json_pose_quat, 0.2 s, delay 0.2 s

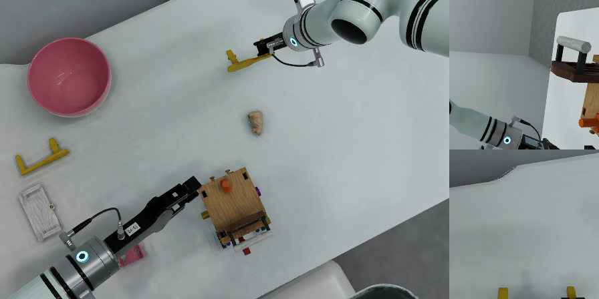R 492 -221 65, 37 12 -92, -6 -99 -15, 7. L 300 23 204, 20 -95 -22, -9 21 -97, 28. Camera 171 35 949, 21 -11 -97, -47 -88 0
{"right": {"position": [0.492, -0.221, 0.065], "rotation": [0.068, -0.980, 0.043, -0.185], "gripper": 0.007}, "left": {"position": [0.300, 0.023, 0.204], "rotation": [0.051, -0.099, 0.776, -0.621], "gripper": 0.028}}

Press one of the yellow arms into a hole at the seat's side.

{"right": {"position": [0.461, -0.201, 0.093], "rotation": [0.119, -0.973, 0.157, -0.125], "gripper": 0.000}, "left": {"position": [0.333, 0.002, 0.223], "rotation": [0.058, -0.088, 0.859, -0.501], "gripper": 0.027}}
